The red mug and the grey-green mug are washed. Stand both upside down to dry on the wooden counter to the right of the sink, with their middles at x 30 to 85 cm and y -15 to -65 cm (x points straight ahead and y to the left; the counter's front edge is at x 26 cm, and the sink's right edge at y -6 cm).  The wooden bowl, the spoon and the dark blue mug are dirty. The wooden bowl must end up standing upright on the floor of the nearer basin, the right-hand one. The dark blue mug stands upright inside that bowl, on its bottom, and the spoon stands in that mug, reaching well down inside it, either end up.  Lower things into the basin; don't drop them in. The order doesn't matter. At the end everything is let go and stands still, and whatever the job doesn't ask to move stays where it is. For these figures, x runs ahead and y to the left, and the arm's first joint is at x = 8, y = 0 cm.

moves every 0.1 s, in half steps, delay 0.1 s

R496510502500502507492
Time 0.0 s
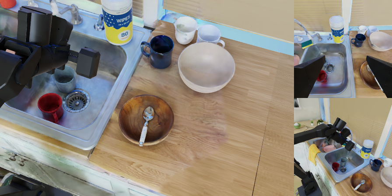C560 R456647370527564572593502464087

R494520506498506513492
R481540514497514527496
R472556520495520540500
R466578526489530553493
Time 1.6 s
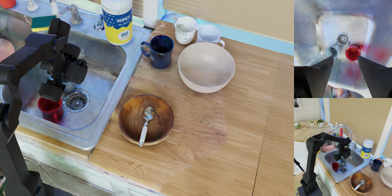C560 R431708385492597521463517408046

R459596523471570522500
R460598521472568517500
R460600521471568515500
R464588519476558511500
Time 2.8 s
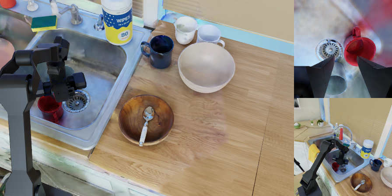C560 R418743391484599497407484467046

R495512504501500503486
R492524505501498506486
R484554506502500511494
R478576507503500517500
R481568504502500511500
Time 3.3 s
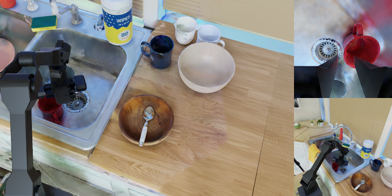C560 R416750392479598498408480466028

R486546500502498504505
R494520501502500501470
R499508497500500500473
R500500500500500500487
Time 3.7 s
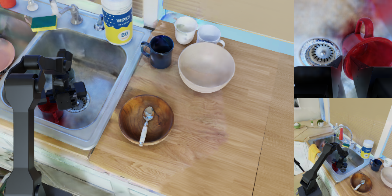C560 R414758392476597499409477466010

R498502499500500500494
R499500502500500500494
R498500499500500500494
R499498502
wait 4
R500486500
R500472500
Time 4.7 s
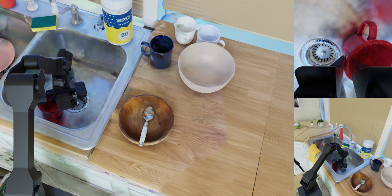C560 R414758392476597499409477466007

R511442498500504500494
R523420491498508499494
R551400476497516498494
R571394461494524498494
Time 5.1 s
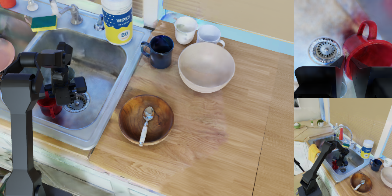C560 R417746391477597499407477470007

R585394450494528498494
R588400445494530498494
R590404442491532499494
R592406443491534499494
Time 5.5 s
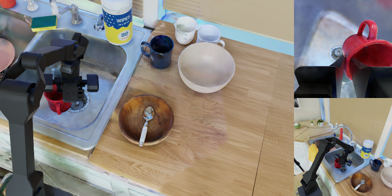C560 R434725382478597500403478489007

R594412440493536500494
R595416438493538500494
R598422435494540498494
R597426432496542499494
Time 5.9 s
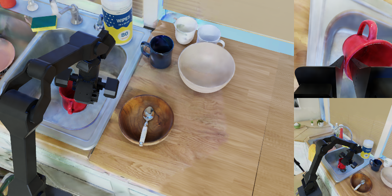C560 R453708370478597500404478516007

R600434427496542499494
R600438427498544499494
R603448424498546499494
R604456422499546497494
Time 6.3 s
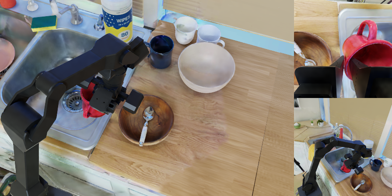C560 R473695356479598504413479544007

R605464420499546497494
R605472420499546494494
R609484418500546493494
R608492415500544493494
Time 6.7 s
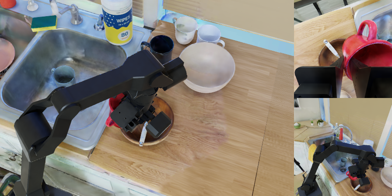C560 R494688341484598509431482570007

R609502414502542494494
R609508414501540491494
R609520414500536488494
R608526415500534488494
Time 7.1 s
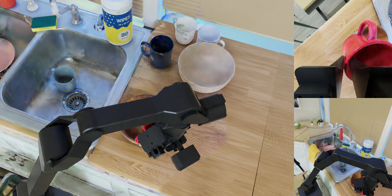C560 R516690323492599513453485587007

R609540418502532489494
R607548417500530488494
R595554428499526490494
R581560438498522492494
